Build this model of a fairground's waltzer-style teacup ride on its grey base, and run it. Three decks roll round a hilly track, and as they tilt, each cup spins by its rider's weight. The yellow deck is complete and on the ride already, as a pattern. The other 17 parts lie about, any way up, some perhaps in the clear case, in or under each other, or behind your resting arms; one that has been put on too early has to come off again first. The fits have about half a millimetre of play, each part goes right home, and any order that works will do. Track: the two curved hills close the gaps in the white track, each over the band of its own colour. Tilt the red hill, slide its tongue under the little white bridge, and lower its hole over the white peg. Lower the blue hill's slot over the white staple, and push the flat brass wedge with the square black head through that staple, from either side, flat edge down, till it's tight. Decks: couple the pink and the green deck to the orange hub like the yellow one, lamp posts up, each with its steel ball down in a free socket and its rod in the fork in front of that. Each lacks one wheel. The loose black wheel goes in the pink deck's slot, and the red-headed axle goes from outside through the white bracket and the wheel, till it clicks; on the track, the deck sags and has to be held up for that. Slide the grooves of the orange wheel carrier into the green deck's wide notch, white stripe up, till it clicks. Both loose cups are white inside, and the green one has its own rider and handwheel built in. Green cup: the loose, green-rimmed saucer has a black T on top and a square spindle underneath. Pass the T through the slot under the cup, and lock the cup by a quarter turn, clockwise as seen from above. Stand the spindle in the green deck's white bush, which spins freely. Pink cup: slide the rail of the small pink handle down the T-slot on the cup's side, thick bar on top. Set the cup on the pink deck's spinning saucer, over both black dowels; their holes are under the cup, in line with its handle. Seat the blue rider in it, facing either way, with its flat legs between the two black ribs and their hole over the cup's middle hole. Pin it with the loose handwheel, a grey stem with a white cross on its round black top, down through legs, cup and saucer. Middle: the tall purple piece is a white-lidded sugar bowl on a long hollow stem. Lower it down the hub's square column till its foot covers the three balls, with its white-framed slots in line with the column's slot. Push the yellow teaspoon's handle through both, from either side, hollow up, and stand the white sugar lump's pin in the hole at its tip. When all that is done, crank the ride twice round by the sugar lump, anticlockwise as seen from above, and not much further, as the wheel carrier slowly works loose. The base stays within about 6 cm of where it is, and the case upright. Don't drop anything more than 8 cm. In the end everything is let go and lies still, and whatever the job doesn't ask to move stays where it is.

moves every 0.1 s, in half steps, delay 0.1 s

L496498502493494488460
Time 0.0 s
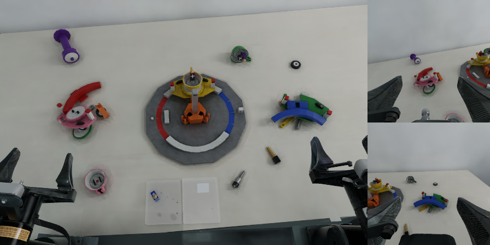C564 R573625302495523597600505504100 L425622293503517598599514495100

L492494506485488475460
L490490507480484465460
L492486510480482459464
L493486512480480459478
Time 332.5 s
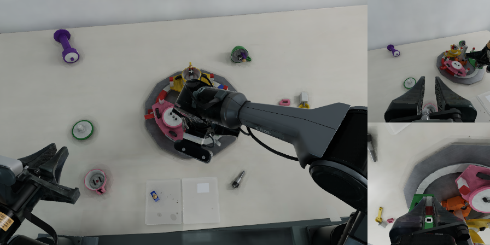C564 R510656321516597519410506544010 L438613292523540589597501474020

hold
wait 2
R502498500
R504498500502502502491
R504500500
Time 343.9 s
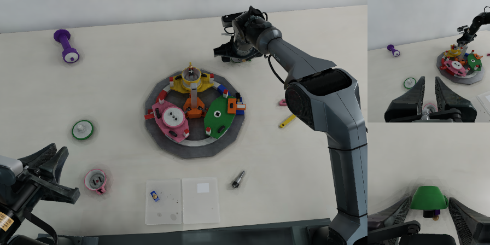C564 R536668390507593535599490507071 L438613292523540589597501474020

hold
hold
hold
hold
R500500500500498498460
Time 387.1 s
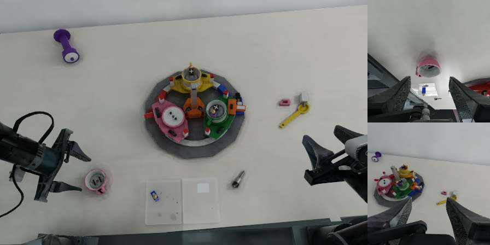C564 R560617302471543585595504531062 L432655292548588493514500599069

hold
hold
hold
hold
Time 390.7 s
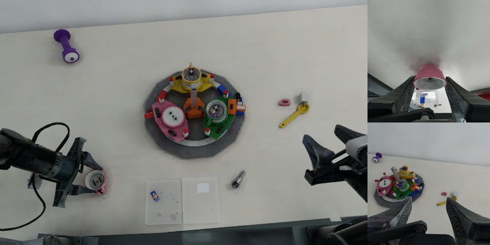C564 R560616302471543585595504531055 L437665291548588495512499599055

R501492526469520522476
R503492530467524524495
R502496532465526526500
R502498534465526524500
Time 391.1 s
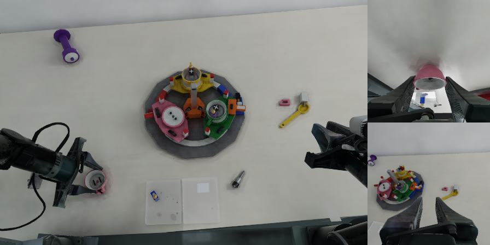C564 R561615305475553581597517519024 L437665291548588495512499599055

R502500536467528524500
R502502538467528524500
R504506540467530524500
R506508540467530522500
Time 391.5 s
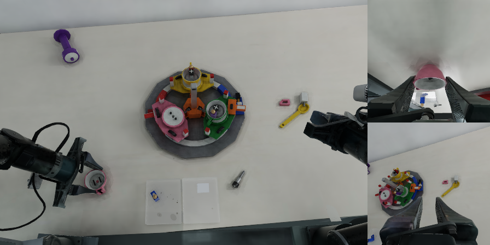C564 R561615311479565573595531499024 L437665291548588495512499599055

R504510540469530522500
R504514542469532522500
R504516544469532522500
R506518544469534522500
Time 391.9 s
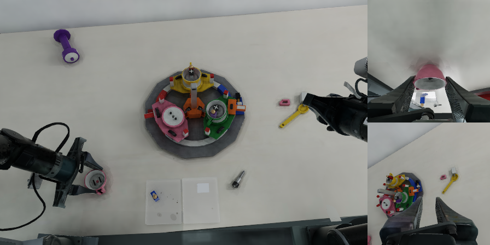C564 R562617318483575564589540478024 L437665291548588495512499599055

R506522542469534522500
R506524542469534522500
R508528542469534520500
R508530542469534520500
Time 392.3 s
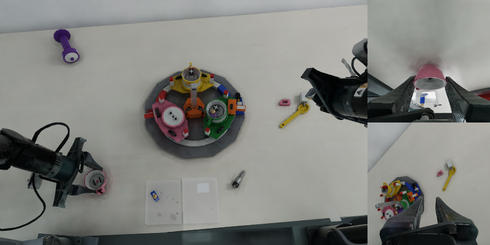C564 R564621325486584553578542455024 L437665291548588495512499599055

R510532543471534521500
R510536543471536521500
R510538541471536519500
R512540541469536518500
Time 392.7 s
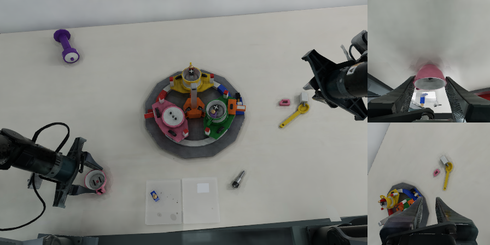C564 R565626332486590542564540434024 L437665291548588495512499599055

R512544539469536518500
R514546539469536518500
R514550535469538516500
R514552535469538516500
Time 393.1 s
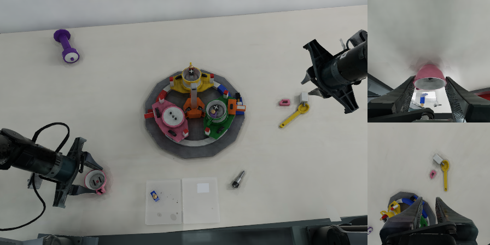C564 R568633339486595530546533418024 L437665291548588495512499599055

R514556531469538516500
R514558531471538517500
R515560527471538515500
R517560525469538514500
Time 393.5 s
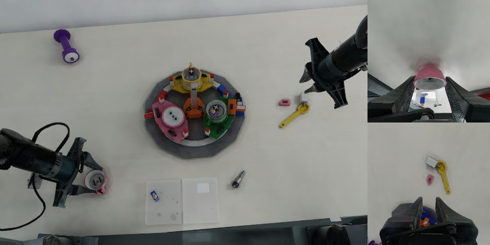C564 R570642344484597518526521406024 L437665291548588495512499599055

R515558521471536515500
R513552515473532513500
R509546510477526511500
R506530506484518507500
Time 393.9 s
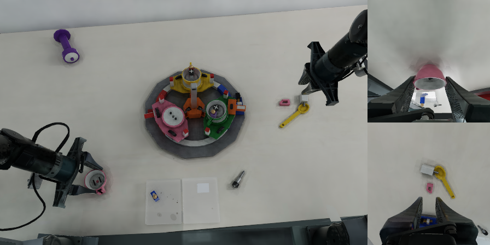C564 R573651348482598507508509401024 L437665291548588495512499599055

R502526504490512505500
R500524502492510506500
R500524502494508506500
R500522502496508506500
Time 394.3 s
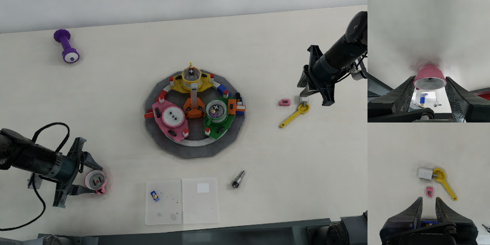C564 R574655349480598503502503400024 L437665291548588495512499599055

R500522504496508504500
R500522506496508504500
R500524506496508504500
R500518506498506504500
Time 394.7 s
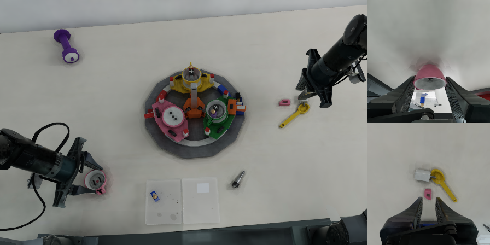C564 R574658348480598500500500400024 L437665291548588495512499599055

R500510508500506504500
R500506506500506502500
R502506506
R502506506
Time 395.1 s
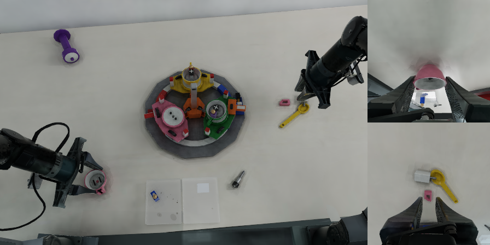C564 R573659348479598500499500400024 L437665291548588495512499599055

R502504506
R502504504
hold
hold
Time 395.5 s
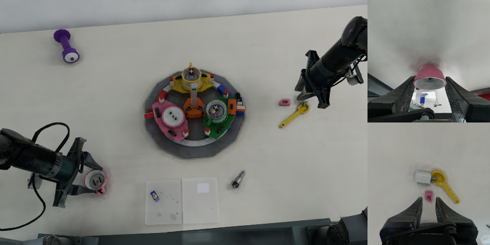C564 R574660349479598500498500400024 L437665291548588495512499599055

hold
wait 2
R496510500502500500500
R492520500
R490528498
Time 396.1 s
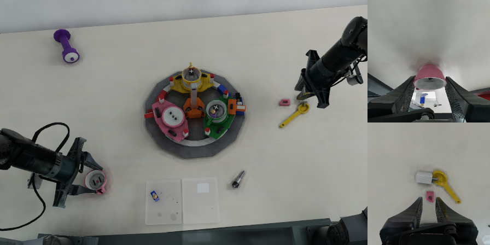C564 R574660350479598502497501400024 L437665291548588495512499599055

R488534491
R488536491
R486534491
R486526491
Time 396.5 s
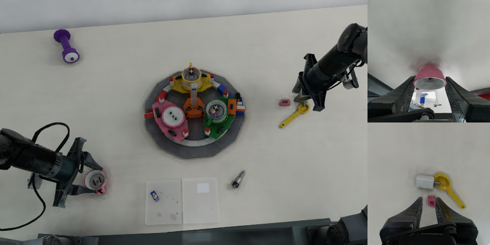C564 R573665350479598502495501400024 L437665291548588495512499599055

R488522491
R488520491
R488522491
R488522491
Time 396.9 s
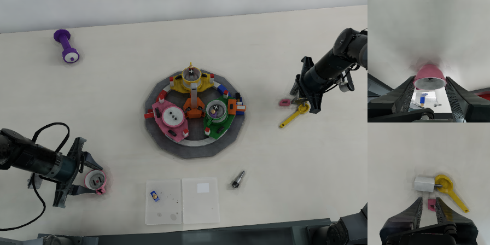C564 R573668350479598503494501400024 L437665291548588495512499599055

R488520491
R491518490
R491512490
R493508490
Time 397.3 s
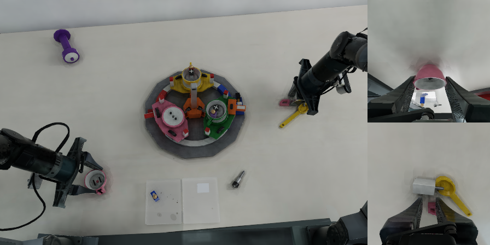C564 R572670350479598503494501400024 L437665291548588495512499599055

R493506490
R493506490
R493506490
R494504492
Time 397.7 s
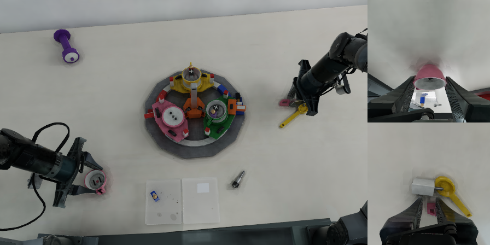C564 R572670350479598502495501400024 L437665291548588495512499599055

R496502496
R498502498
hold
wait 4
R498502498502498500476
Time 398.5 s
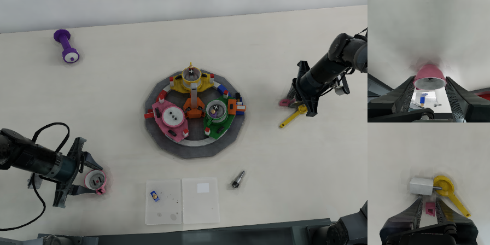C564 R571671349479598502496501400024 L437665291548588495512499599055

R498502498500498500476
R500502496500500500490
R502502492
R502502492
